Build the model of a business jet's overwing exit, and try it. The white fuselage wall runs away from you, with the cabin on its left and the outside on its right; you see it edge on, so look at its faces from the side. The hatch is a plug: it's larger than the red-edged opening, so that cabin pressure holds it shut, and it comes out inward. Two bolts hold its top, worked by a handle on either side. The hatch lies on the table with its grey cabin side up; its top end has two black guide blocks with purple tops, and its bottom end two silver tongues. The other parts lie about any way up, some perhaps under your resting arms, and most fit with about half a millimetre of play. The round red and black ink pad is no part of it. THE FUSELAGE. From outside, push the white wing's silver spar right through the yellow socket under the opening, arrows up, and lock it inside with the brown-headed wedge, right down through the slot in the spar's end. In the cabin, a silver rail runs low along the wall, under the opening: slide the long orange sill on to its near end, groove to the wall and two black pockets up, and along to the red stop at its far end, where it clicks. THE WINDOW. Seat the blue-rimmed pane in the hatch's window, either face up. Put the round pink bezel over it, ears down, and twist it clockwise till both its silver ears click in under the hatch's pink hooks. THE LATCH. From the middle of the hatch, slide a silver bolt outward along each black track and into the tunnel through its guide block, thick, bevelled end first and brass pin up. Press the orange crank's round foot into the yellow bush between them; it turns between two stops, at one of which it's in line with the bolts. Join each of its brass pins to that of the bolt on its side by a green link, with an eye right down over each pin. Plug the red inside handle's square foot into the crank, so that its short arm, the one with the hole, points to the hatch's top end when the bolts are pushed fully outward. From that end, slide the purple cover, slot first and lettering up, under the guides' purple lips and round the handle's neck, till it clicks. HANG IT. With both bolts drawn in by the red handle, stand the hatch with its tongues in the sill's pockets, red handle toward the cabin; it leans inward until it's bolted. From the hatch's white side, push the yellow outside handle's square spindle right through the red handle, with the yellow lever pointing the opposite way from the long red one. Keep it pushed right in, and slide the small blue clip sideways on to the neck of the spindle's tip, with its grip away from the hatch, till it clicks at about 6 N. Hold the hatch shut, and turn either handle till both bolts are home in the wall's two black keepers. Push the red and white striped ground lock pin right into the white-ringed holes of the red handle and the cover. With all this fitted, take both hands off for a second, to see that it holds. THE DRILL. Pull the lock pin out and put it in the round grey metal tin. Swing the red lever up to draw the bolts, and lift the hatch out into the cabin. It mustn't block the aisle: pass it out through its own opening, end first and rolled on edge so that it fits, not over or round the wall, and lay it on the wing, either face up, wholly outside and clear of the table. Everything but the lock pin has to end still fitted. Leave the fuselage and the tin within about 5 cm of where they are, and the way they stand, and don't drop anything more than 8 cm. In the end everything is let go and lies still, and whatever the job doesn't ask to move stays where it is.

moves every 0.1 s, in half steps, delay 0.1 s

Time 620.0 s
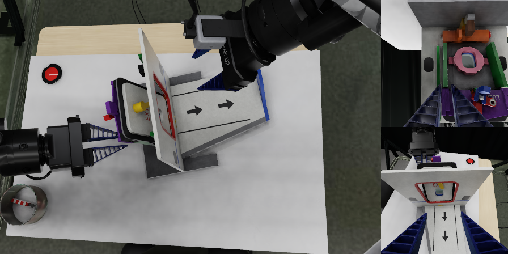C577 R480646306425565487484501599061e549563260 L443672280587546515483500599020e351621215

L518508505
L518510505
L520508505
L514506505
L512504503
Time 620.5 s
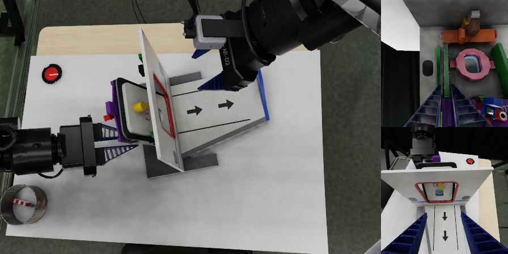C577 R480646306425565487484501599061e549563260 L448674281588546515483500599020e354623216

L512506503
L514506505
L516506505
L512504503
L506502502
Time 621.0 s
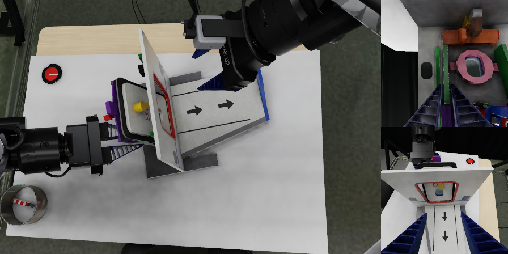C577 R480646306425565487484501599061e549563260 L450676281588546515483500599020e356624217

hold
hold
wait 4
L500500500500500500480
L500500500500500500480
L500500500500500500491
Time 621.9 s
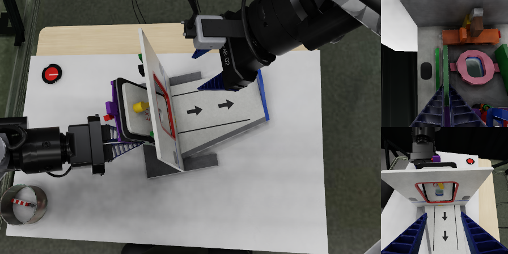C577 R480646306425565487484501599061e549563260 L451676282588546515483500599009e356625218

L500500500500500500494
L500500500500500500494
L500500500500500500494
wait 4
L498494500
L496488500
L496488500
L496488498
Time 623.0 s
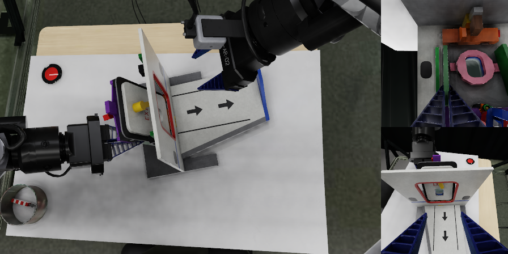C577 R480646306425565487484501599061e549563260 L451675282588546515483500599008e356624218

L494486498
L494488500
L494488500
L494484500
L494486500
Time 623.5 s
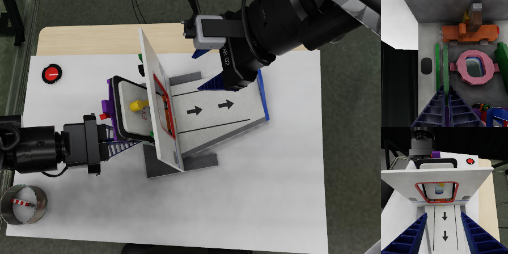C577 R480646306425565487484501599061e549563260 L450673281588546515483500599008e354623217

L496492500
hold
hold
hold
hold
hold
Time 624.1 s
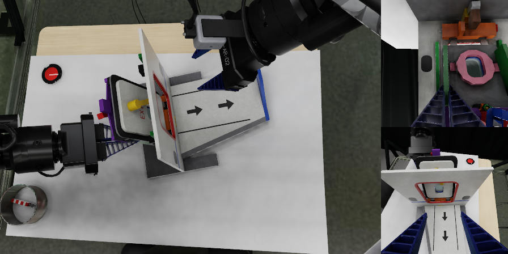C577 R480646306425565487484501599061e549563260 L449671281588546515483499599008e353623217

hold
R500504498496506502500 L490496499
R500508494492510506500 L478494495
R502512492490512508500 L470494496
R502512494490512508500 L472494495
R502508498492510506500 L478496497
R502508496490512506495 L478494499
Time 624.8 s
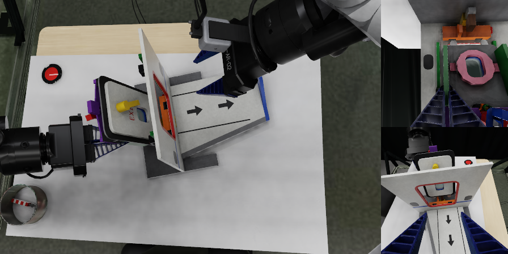C577 R480648304421560489491507599061e550566259 L444670280588546515483500599008e350621215

R502510496488514509495 L474492499498500498494
R504514494488514509500 L472492501
R502512494490514508500 L472494501498498500494
R501516490485518511500 L478496503488490493494
R501520488479524515500 L484494505479482483494
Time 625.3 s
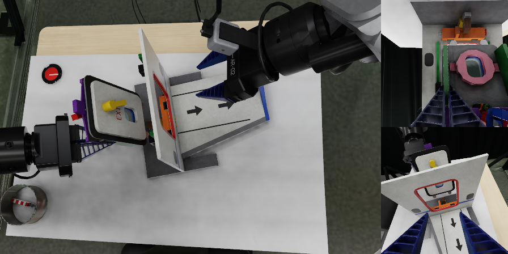C577 R480650303415552494503517599056e552570256 L437668280588544515482503598008e348619213

R503526486477528517495 L486498507475478479494
R501526486479528517495 L488498507475478479494
R503526486479528517494 L488496507475480479494
R503524486479526517500 L488496507475480479494
R503524486477526517500 L488496509475480481494
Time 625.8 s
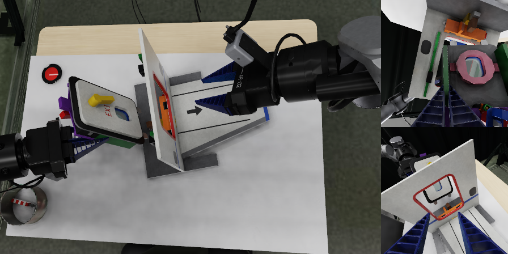C577 R480655300408540506521535591051e555577252 L434666282592533522469525592008e350620208

R499524488477528517500 L488496509473480481494
R499524486477528517495 L489496511475480479494
R497524484479526519495 L489496511475478479494
R495524486479526519495 L490498508475480481494
R497524486477526517500 L491496510475480481494
